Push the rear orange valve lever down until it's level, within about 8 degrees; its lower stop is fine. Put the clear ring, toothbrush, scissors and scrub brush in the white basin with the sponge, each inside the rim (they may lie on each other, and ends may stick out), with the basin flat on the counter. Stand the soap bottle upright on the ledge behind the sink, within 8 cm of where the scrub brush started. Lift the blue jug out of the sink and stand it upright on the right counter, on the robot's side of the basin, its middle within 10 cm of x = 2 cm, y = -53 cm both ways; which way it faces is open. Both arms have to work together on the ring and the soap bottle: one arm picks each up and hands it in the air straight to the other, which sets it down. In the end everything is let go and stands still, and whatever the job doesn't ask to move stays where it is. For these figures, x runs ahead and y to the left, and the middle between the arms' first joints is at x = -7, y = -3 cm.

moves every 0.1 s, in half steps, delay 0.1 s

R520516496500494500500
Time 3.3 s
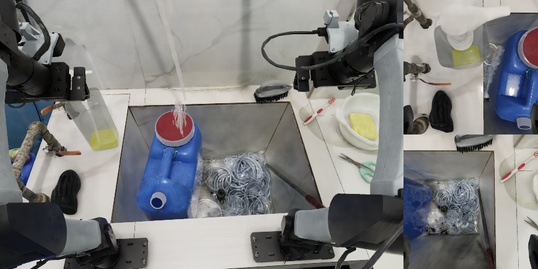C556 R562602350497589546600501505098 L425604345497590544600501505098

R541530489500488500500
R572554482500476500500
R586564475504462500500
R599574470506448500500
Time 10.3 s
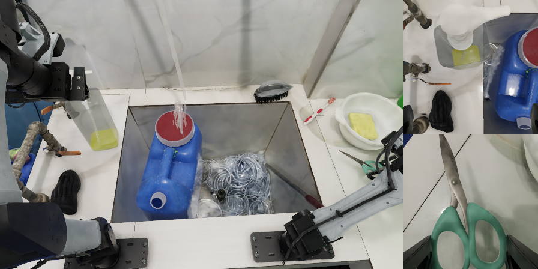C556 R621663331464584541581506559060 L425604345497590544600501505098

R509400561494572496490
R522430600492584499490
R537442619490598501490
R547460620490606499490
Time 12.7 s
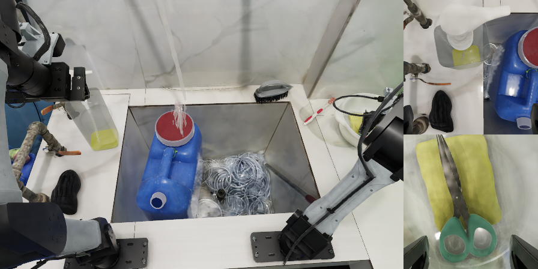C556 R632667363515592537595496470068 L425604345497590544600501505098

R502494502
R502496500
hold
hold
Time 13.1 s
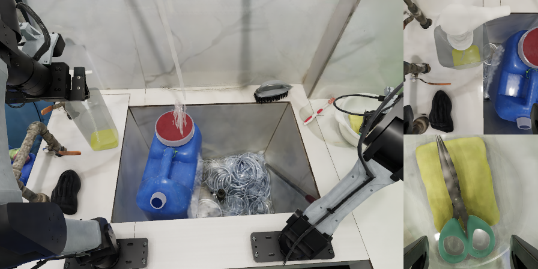C556 R632667363516591537595496470067 L425604345497590544600501505098

R500472500 L500508498506498500500
R500444500 L500516496514498501500
R500406506502504500500 L501526490526496502500
R497378512506508498500 L503526482536494503500
R474376524508522503500 L504534476544490502500
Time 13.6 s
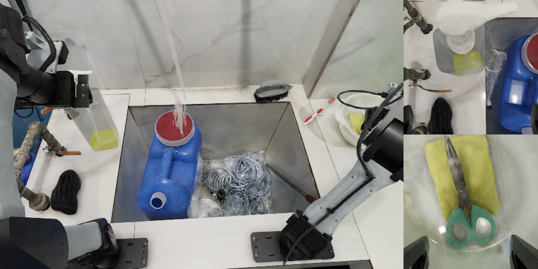C556 R631658362512593534595500468067 L425610345494584554600504506098

R445392534507532511500 L504542476546488500500
R400426546506544521500 L506552474546488498500
R378448550504554526500 L506556476546488498500
R362464549504560528500 L504556478544490498500
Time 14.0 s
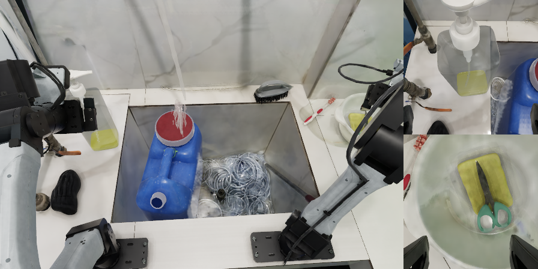C556 R617645369509594532588508454067 L425619343487565575599506512098

R362468549504562528500 L502556478543490495500
R362474547504562526500 L501550482537492495500
R362480549502560528500 L503544484533494495500
R367484562502560528492 L503530490526496496500
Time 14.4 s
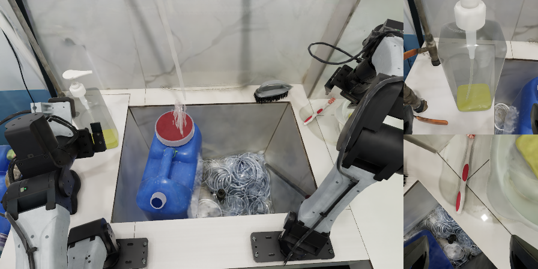C556 R595642376503595530575517436067 L424627340483547587598504517098

R374488572504562530493 L503526492520496496500
R393504588499562532487 L502510496514498495500
R406528593493560536490 L502500498508498495500
R431536591491554533492 L502492500506498496500
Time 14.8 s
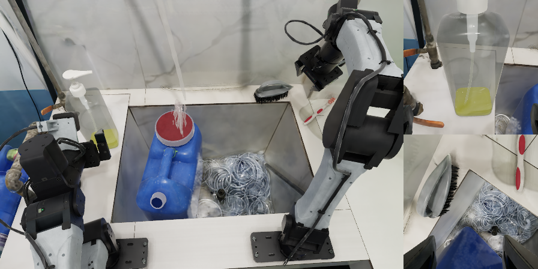C556 R574637390498594533554529421053 L425632339482539590598502519098

R441532582494548530500 L500490500506500496500
R457524565496536524500 L500490500506500498500
R464520549496528520500 L502490500506500498500
R476520528495518514500 L502492500
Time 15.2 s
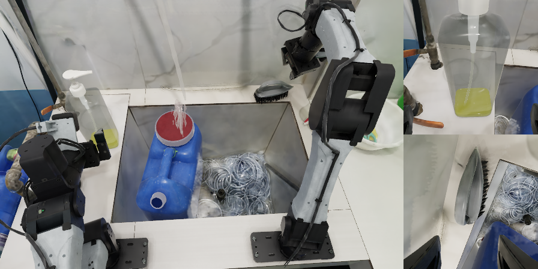C556 R566640403494594533529533410048 L425631338481538591598501520098

R483522515495510510500 L502496500
R488522505494504505500
R488522503496500504500
R488522503496498504500
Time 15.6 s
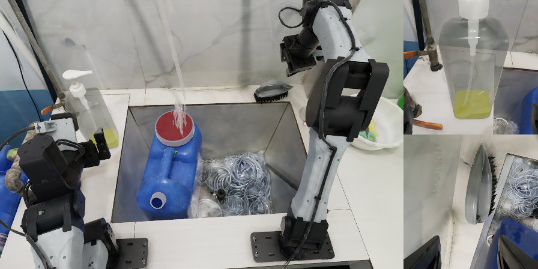C556 R566639405493594533524534409048 L425631338481537591598500520098

R488524501496498504500
R490524501496498504500
R494520500
R498514498
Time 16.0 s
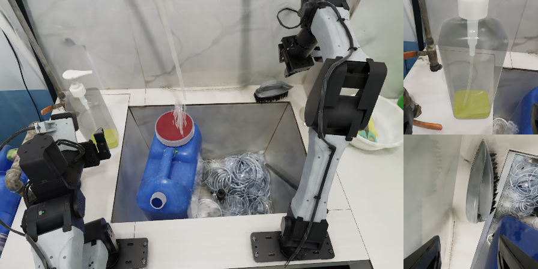C556 R564641406491594532524533409048 L425631339482537591598500520098

R498510496
R498508496
R500506498
hold
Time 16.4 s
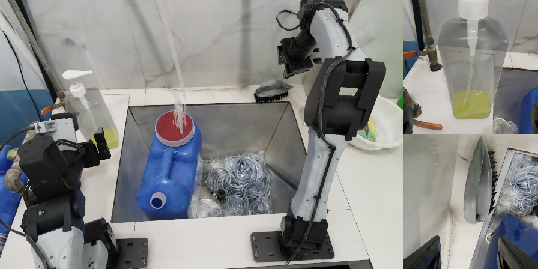C556 R564642405491595531524533408048 L425631339482537591598500520098

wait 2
R501528510500506500500 L497502514508500501500
R504556520500512500500 L496506526514500503500
R502588524496514500500 L495518536518500501500
R498604526492514499500 L494528544516500501500
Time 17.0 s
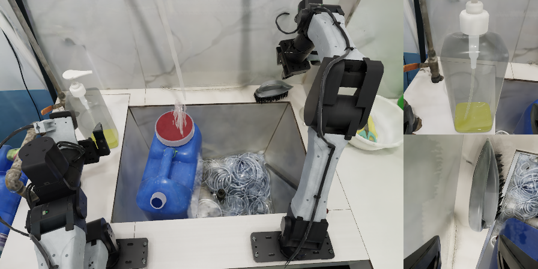C556 R564649409491594534521535409048 L424629343481524595598501520098

R498592520494510498500 L494536546510498499500
R501572516496506498500 L492538546504498498500
R507536507496504496500 L488536543
R510512503498504496500 L488532543492496497500
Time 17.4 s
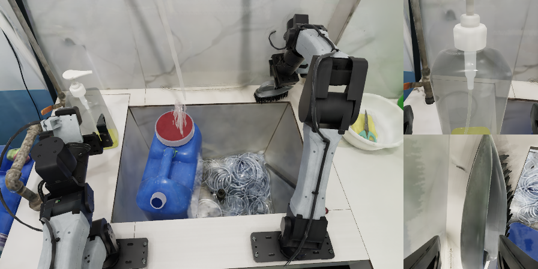C556 R562662412491594531518533407048 L423631350482515597598501518098

R510498501 L491526541492496497500
R510494501500504496500 L491516541494496498500
R510494501 L489504541
R510494501 L488494543
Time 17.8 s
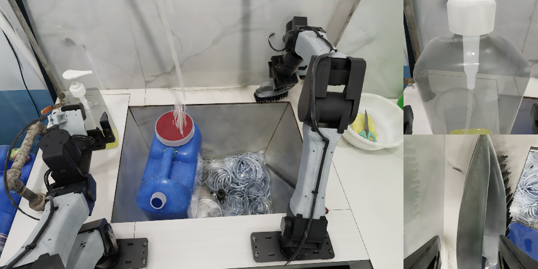C556 R562664412491595531517532407048 L422638356482521596598500518098

R508494501 L488482543
R506494500 L491478541506498500500
R504494502 L493480536
R502494502 L493480534
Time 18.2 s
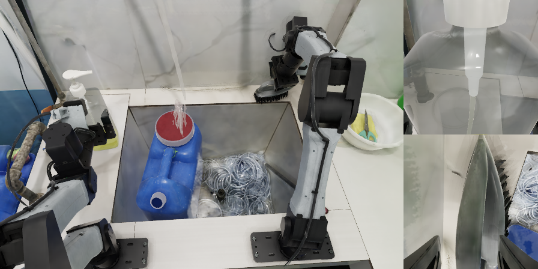C556 R563664412493595531517531407048 L421640361482522596598500519098

R502494502 L494478528
R502492504 L496478522
R502494504 L497476518
R502492504 L497476516
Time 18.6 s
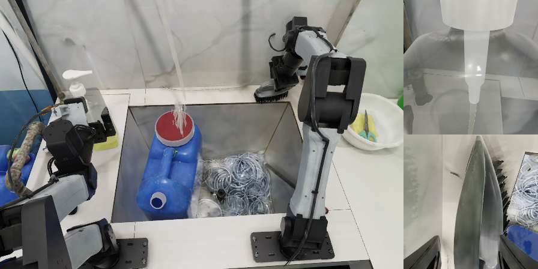C556 R563664412493595530517531406048 L420640362482522596598499519098

R502496502 L497476516
R500498502 L497476516
L497482512
L498494506
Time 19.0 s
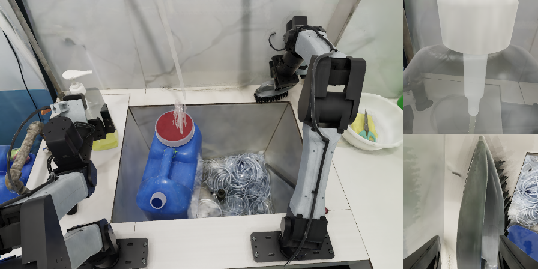C556 R563663412493595531517531407048 L420638364482520596598500519098

R500498502502500500460 L498498502500498500460
R500498502502500500460 L500500502500500500460
R500498500502500500474 L500498500500500502460
R500498500502500500486 L500498500500500502460
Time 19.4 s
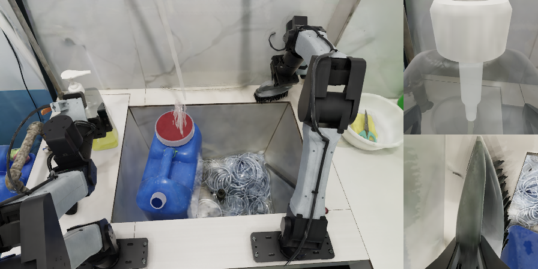C556 R563663412493595531517532407015 L420637364481520596598500520085

R500498500500500500487 L500498500500500500460
R500500496500500500487
R500500498500500500487
hold
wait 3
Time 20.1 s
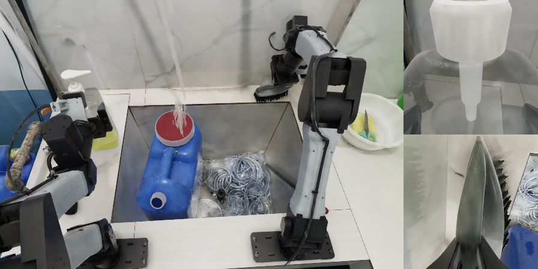C556 R563663413493595531517532407014 L420637365481520596598500520085

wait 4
R500470496 L500470500
R501442492 L500442500
R499392484502510496490 L508400503506508502490
R501348488511520491490 L515362507512514503490
R518328475522540480490 L553356518516532503490
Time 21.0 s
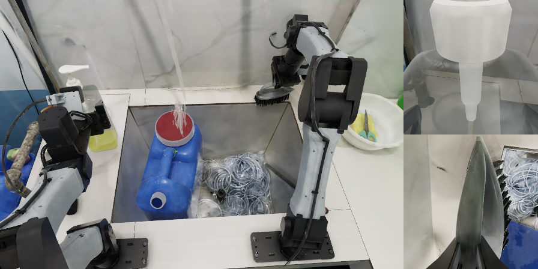C556 R563659407494597523515524404014 L420632364482527595598499519085

R529332458528554472490 L592372523516548503490
R567366435520560476490 L634410529510560503490
R605410422510564481490 L664436531506568502490
R638450431503558492490 L674450532506566502490
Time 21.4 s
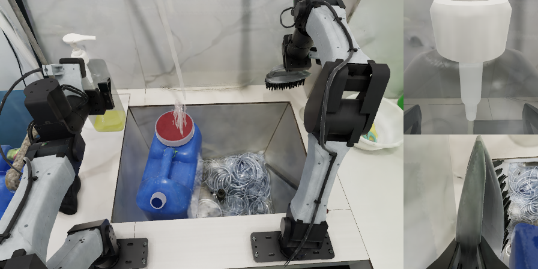C556 R569633399512593534493535407014 L438612369507521597600498493085

R663468439500552500490 L672462534504562502490
R667472445500544506490 L670472532504558502490
R658466453503536508490 L668472530504554502490
R651462468509530509490 L668472528504550502490
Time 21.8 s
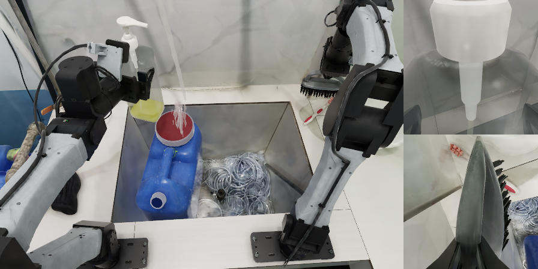C556 R594631388519594527468532411014 L463608373535522591593498465085

R648478476507526511490 L668468528506546500490
R645510474503524512490 L662470527508544501490
R643528473503526512490 L654476526506542498490
R614548477501522510490 L635482523506536500490
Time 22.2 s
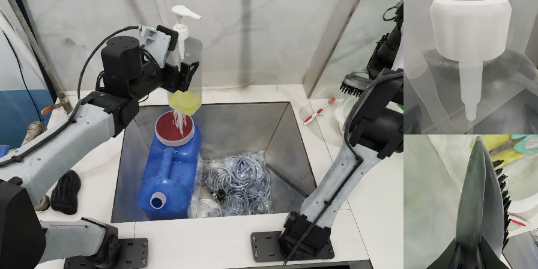C556 R621626380521594526449534421014 L491605378557522579582498442085

R587560485501520508490 L621482518506532498490
R548584498502510506490 L597482514506526498490
R518610503500506506490 L577482510506522498490
R496620498495502510490 L548486506506516498490
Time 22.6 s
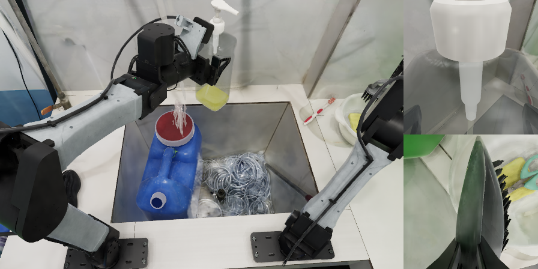C556 R637640377523594525439533428014 L511604382569522569571498430084

R490594495500502506490 L526490502506510500490
R494556500 L514494501506508500490
R494536500 L512494501506506500490
R498504504 L512494501504506500490
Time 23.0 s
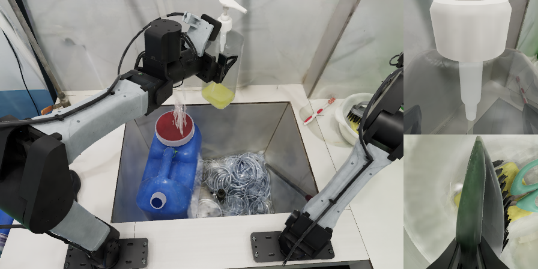C556 R636656376520595522438530428014 L512604382570522568570498429084

R498490504 L512494501504506500490
R498490504 L512494499504506498490
R496488504 L508498499
R498488504 L504500498
